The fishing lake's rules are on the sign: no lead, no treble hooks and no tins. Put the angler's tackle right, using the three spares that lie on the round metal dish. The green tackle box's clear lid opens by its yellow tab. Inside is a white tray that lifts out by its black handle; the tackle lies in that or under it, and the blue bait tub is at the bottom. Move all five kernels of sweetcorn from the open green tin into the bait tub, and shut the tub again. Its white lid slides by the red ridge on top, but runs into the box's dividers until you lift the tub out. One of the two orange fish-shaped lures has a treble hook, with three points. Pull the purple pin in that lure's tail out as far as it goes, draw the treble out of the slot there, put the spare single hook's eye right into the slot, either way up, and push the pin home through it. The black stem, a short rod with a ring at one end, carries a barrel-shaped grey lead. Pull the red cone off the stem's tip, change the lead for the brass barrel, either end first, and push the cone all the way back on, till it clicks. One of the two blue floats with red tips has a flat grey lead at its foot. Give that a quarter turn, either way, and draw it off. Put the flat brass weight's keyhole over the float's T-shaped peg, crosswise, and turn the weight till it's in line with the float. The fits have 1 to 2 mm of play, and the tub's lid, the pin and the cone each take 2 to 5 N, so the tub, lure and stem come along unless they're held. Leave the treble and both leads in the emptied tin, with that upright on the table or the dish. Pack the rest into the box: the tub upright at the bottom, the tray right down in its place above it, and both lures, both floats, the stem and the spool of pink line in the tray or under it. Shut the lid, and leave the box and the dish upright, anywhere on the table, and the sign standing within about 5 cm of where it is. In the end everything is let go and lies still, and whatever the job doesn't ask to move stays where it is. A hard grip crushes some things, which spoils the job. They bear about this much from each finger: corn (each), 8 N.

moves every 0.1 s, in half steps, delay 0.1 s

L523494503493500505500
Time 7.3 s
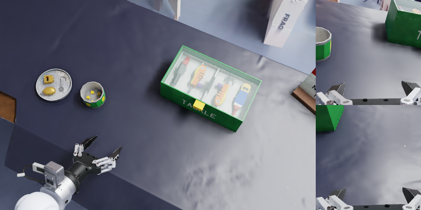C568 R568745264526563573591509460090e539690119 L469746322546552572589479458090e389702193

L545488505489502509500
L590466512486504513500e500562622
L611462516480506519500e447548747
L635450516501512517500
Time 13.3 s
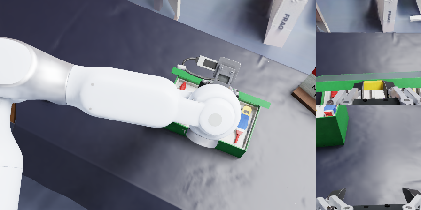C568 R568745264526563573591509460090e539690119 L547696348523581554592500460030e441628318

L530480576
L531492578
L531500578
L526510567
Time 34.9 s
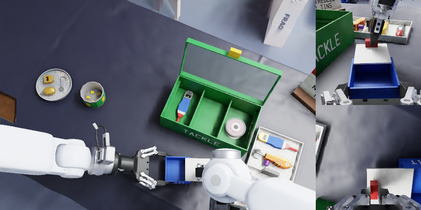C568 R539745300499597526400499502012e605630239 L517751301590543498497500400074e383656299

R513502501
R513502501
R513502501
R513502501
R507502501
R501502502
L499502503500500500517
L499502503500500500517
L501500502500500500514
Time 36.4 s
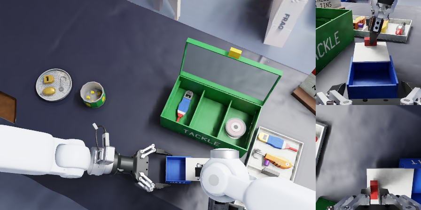C568 R539745300501597526400501502012e605630239 L514750301590543497497500400089e379654296

L434476517502488499500
L420476526502478499500
L409486547503458497500
L408492565504444494500
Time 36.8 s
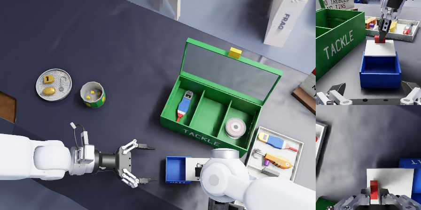C568 R539745300501597526400501502012e605630239 L500745309590541514514503401089e371650288

L401504564502438495500e456498443
L400504567502436495500e468502455
L401500568502436495500
L402500570502436495500
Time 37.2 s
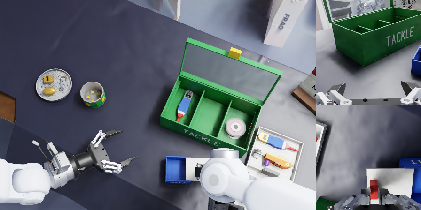C568 R539745300501597526400501502012e605630239 L480745325575537555558504419089e364650280

L402500570502436495500
L405502569501438493500
L412500568503440492500
L412500568504442494500e513542505
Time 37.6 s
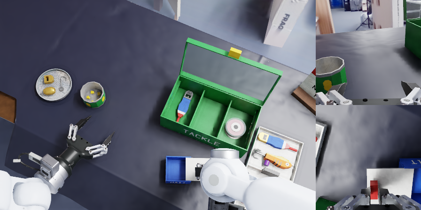C568 R539745300501597526400501502012e605630239 L458745340543532584589502454089e365654280

L433500552503454497500e508538499
L449500539503466497500
L478500520501484497500
L492502508
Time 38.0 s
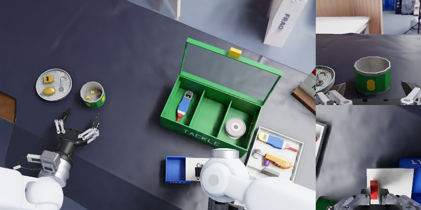C568 R539745300501597526400501502012e605630239 L448744349522530593597501477089e367659281

hold
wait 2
L505508517
L513516531
L522518556
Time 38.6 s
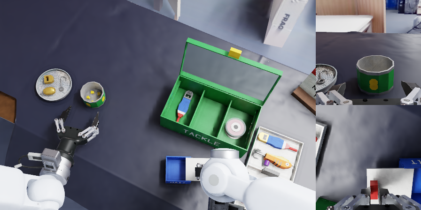C568 R539745300501597526400501502012e605630239 L449747353521531593597500477089e369661283

L524522570
L519514564e516534506
L512510549e509530496
L503510532
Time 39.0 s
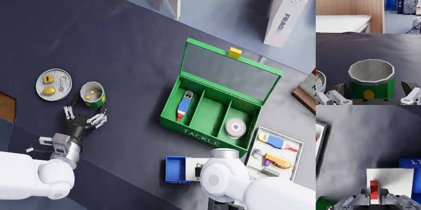C568 R539745300501597526400501502012e605630239 L453750364522530593597500477089e372665285

L503506523
L501504513
L502502510
L502500506502498499472e499512494
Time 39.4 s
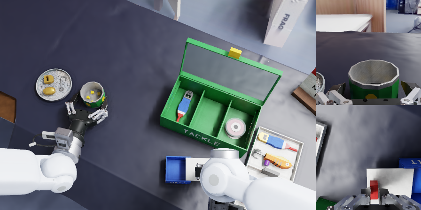C568 R539745300501597526400501502012e605630239 L453751366521530593597501478086e372667285

L503498503502500499472e499512494
L501502497500500500479
L499504498501500502488
L499504498501500502488
